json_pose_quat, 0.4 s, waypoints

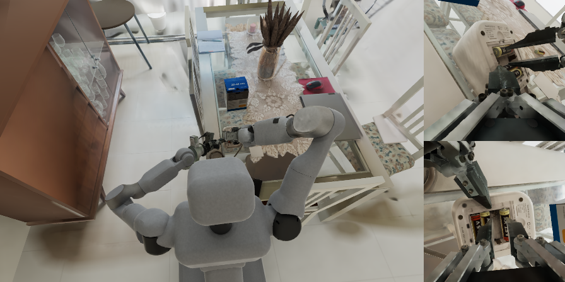R 536 -121 68, 55 17 -82, 83 -4 55, 20. L 531 -95 54, 53 -76 -36, -60 -64 47, 0. Camera -155 23 1143, 53 -3 -85, -9 -100 -3
{"right": {"position": [0.536, -0.121, 0.068], "rotation": [0.144, 0.669, 0.679, 0.265], "gripper": 0.020}, "left": {"position": [0.531, -0.095, 0.054], "rotation": [0.384, 0.806, -0.176, 0.415], "gripper": 0.000}}

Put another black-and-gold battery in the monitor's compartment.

{"right": {"position": [0.546, -0.127, 0.080], "rotation": [0.074, 0.682, 0.703, 0.189], "gripper": 0.019}, "left": {"position": [0.531, -0.092, 0.059], "rotation": [0.382, 0.809, -0.179, 0.410]}}
